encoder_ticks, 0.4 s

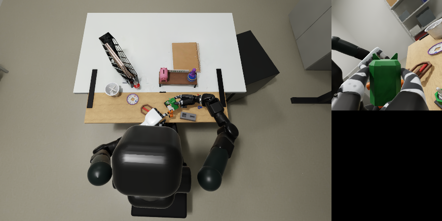R joints -49 -36 47 30 49 22 56, 425 -76 143, -34 94 8, 70 31 -64, 45, tips 9 38 211, 15 96 203, -3 55 138, -25 64 135, -47 75 136. L joints -18 22 -51 -24 79 12 -5, 335 -37 101, 25 -80 -54, 59 -32 74, 29, tips 8 51 190, 16 133 185, 25 88 133, 47 96 126, 69 107 120. Camera 31 -35 1120, 32 0 -95, 4 -100 1
1491,1643,2584,2387,2611,2301,2691,45,9,38,211,15,96,203,-3,55,138,-25,64,135,-47,75,136,1840,2296,1466,1777,2952,2183,1986,29,8,51,190,16,133,185,25,88,133,47,96,126,69,107,120

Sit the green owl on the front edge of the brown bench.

1491,1643,2584,2386,2610,2301,2690,0,9,38,211,15,96,203,-3,55,138,-25,64,135,-47,75,135,1853,2370,1509,1627,2891,2200,1908,72,6,41,186,15,140,186,25,88,133,47,96,126,69,107,120
